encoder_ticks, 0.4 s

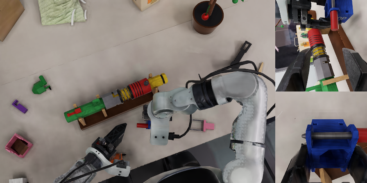R joints -94 -44 106 -20 3 10 50, 237 -45 50, 5 11 -99, 34 93 13, 40. L joints -45 90 -90 -38 28 0 21, 216 57 104, 50 -80 -33, -22 25 -94, 42. Camera 66 65 940, 28 -10 -96, -33 -94 0
982,1544,3249,1823,2084,2162,2619,40,1532,3073,1019,1619,2369,2049,2282,42

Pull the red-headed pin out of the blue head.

985,1542,3236,1833,2103,2156,2618,0,1576,3026,993,1672,2462,2055,2368,42
